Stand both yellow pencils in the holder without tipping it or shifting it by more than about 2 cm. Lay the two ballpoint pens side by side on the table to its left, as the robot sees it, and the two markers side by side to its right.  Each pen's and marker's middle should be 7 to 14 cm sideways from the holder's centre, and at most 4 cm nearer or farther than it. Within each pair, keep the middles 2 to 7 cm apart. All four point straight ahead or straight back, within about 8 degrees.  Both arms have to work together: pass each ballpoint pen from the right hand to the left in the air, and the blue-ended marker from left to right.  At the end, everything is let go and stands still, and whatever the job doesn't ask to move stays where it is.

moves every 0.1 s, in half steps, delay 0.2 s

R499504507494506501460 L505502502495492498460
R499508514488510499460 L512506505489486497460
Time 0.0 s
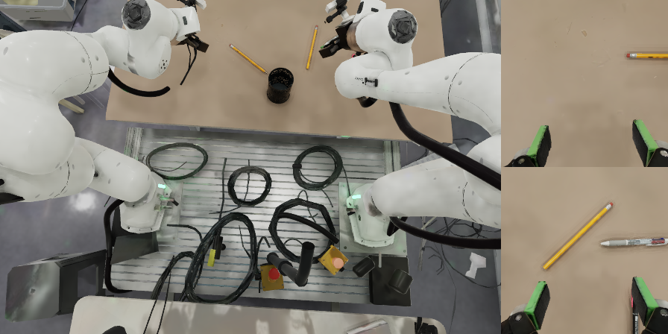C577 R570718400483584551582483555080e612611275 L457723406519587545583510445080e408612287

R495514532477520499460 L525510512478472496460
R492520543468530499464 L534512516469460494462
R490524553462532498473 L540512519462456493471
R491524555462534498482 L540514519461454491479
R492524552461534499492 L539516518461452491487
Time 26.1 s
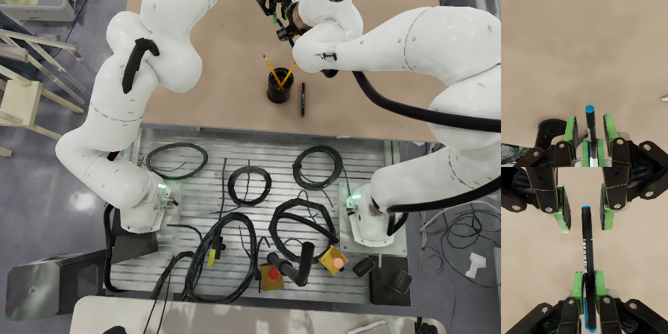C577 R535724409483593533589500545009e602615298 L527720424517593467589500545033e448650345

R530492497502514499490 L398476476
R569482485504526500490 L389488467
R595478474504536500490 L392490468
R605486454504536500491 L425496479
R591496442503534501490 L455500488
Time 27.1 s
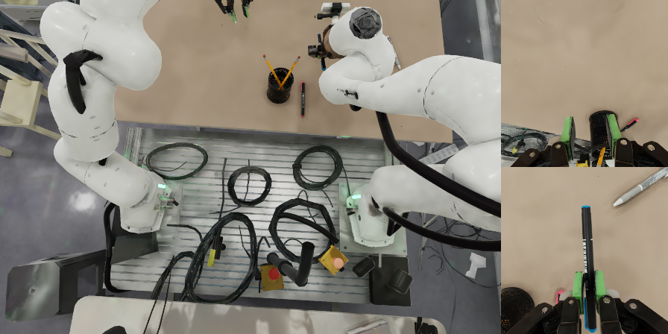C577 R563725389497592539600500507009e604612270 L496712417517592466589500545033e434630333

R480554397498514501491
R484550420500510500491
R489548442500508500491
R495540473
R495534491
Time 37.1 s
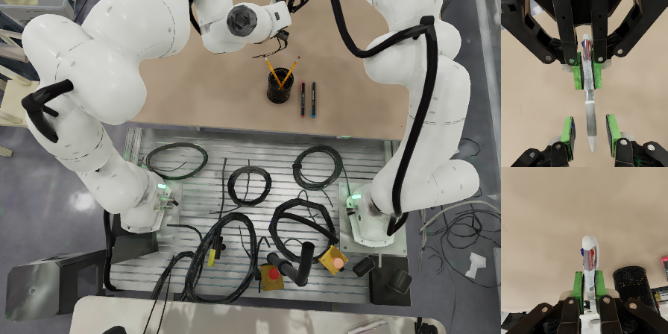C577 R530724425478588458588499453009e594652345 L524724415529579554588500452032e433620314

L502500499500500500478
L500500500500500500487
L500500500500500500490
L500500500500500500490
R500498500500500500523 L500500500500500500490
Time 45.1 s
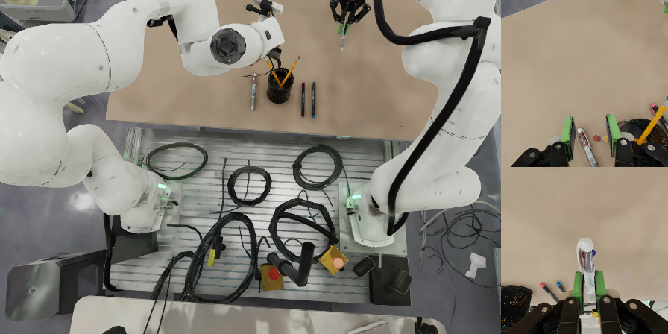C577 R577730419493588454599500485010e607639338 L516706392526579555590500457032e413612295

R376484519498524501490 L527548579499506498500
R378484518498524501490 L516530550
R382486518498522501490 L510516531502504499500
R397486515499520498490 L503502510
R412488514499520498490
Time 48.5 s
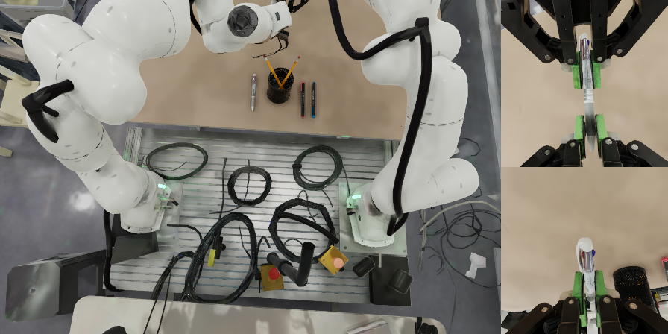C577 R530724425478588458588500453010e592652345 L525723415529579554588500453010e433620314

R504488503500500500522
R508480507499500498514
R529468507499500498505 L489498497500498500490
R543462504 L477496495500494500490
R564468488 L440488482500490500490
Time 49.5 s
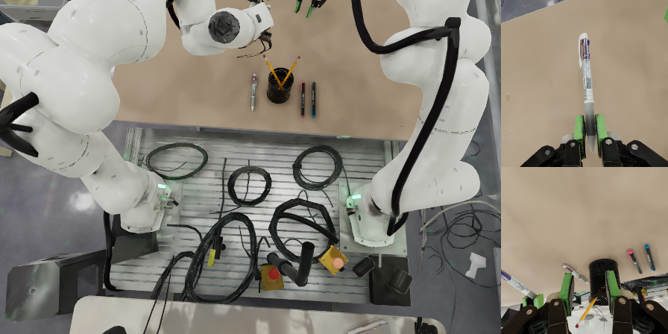C577 R547715422479588458588499453032e599642339 L504721408521579557594500465010e421615305

L460530397503482501490
L478538392503482501490
L497546390503482501490
L506546390501482502490
L512546400502482499490
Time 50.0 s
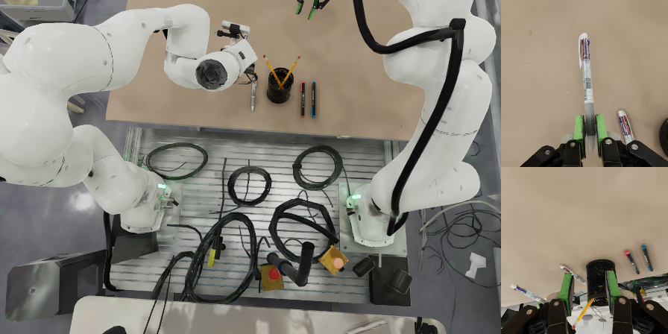C577 R547715422478588458588499453032e600641338 L494729381512579560598500481010e410612293

L509546411502482499490
L504542441501486502490
L505540459501490502490
L503532485
L502528495
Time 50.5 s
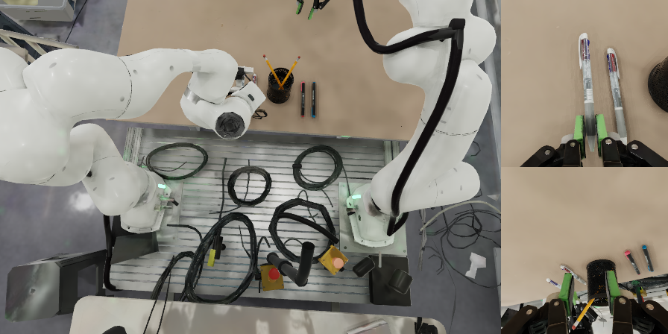C577 R547715422478588458588499453032e600641338 L496741361503579561600500494010e413612291

L499518503
L501512502
L501504502
L501502502
L500502500502500499514
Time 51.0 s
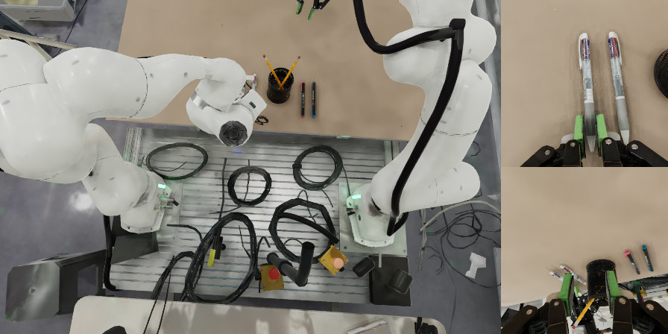C577 R547715422478588458588499453032e600641338 L497746360503579561600500494010e418612293

L501502502502500499513
L501502502500500500513
L499500503500500500506
hold
hold
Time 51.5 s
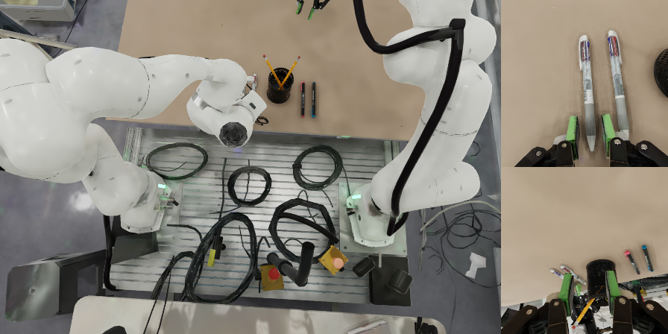C577 R547715422478588458588499453032e600641338 L497746360503579561600500494023e418612294

hold
hold
L497484495
L499472489
L492434473
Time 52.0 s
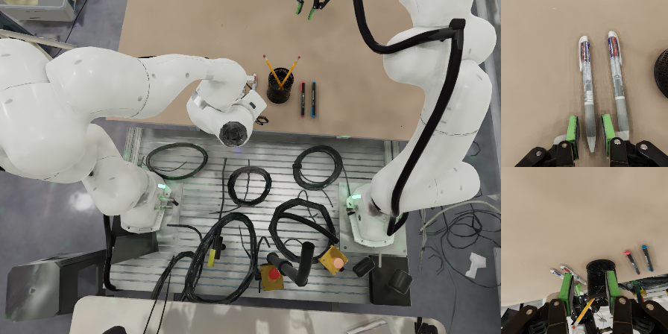C577 R547715422478588458588499453032e600641338 L497746360504579561600500494023e415612291

L488410457
L480396447501500502509
L478406446499500503509
L484440461498498501508
L491464475
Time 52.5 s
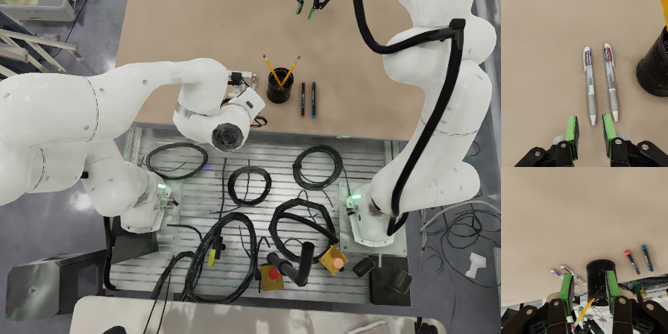C577 R547715422478588458588499453032e600641338 L494724350504578562600500494032e398613281

L497492490
L500500496
hold
hold
hold
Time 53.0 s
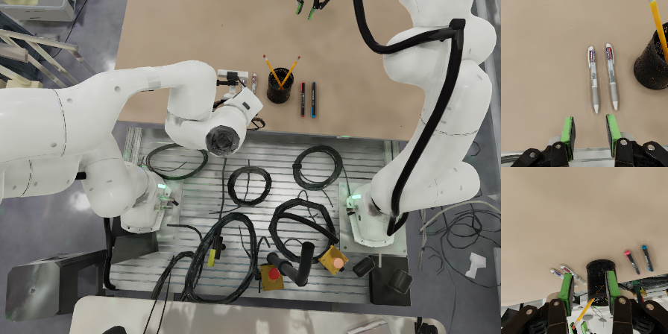C577 R547715422478588458588499453032e600641338 L493719347504579562600500495032e389615277

hold
hold
hold
hold
hold
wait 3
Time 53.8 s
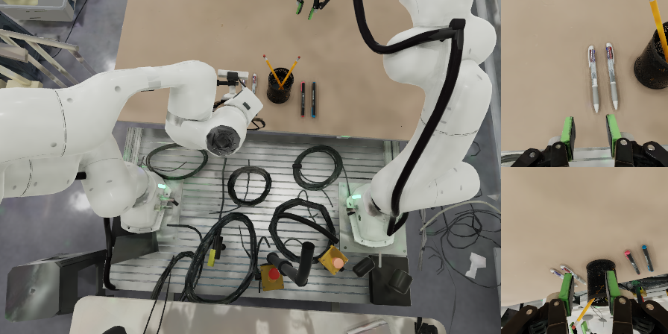C577 R547715422478588458588499453032e600641338 L493719347503579562600500495032e389615277

hold
hold
hold
hold
hold
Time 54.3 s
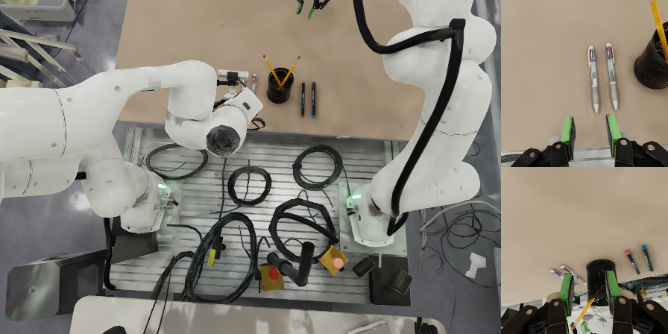C577 R547715422478588458588499453032e600641338 L493719347503579562600500495032e389615277

done
